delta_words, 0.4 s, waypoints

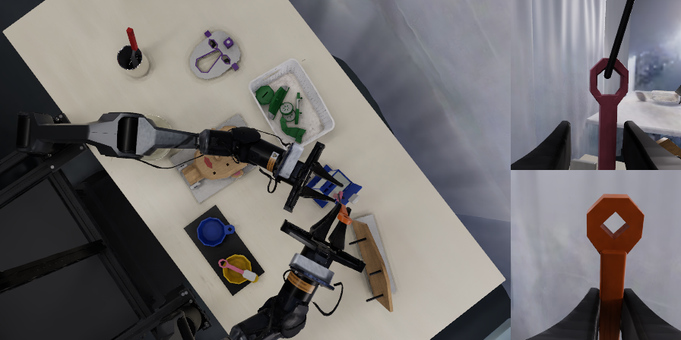R 156 761 -42, 46 -13 88, 89 0 -46, 12. L 169 902 -5, 87 -24 -44, -45 -1 -89, 29. Camera 1175, 0 100 4, 100 0 0

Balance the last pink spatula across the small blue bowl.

R close 12 L right 5 down 8 near 6 tipaway 1 tipleft 1 open 1
